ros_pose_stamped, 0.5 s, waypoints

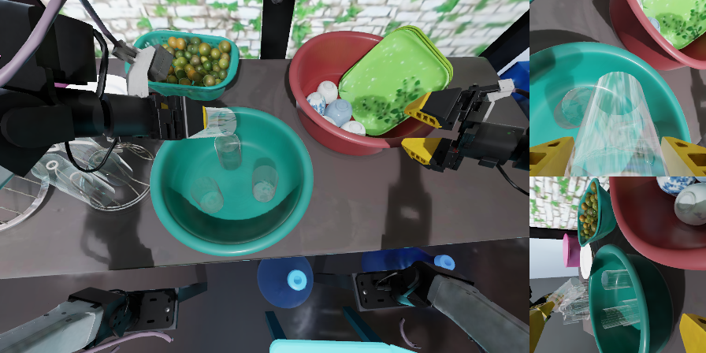R 284 -270 254, 62 65 -45, -16 -46 -87, 89. L 322 129 251, 43 -65 -62, -41 -76 51, 54. Camera 65 29 570, 39 -7 -92, -7 -100 4
right_pose: {position: {x: 0.2836, y: -0.2696, z: 0.2541}, orientation: {x: -0.818, y: 0.236, z: -0.243, w: 0.464}}
right_gripper: {position: 0.0887}
left_pose: {position: {x: 0.3221, y: 0.1290, z: 0.2515}, orientation: {x: 0.891, y: -0.127, z: 0.290, w: 0.326}}
left_gripper: {position: 0.0544}

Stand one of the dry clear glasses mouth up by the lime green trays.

right_pose: {position: {x: 0.2797, y: -0.2457, z: 0.2508}, orientation: {x: -0.761, y: 0.256, z: -0.188, w: 0.566}}
right_gripper: {position: 0.0876}
left_pose: {position: {x: 0.3040, y: 0.0561, z: 0.2530}, orientation: {x: 0.829, y: -0.147, z: 0.262, w: 0.472}}
left_gripper: {position: 0.0401}
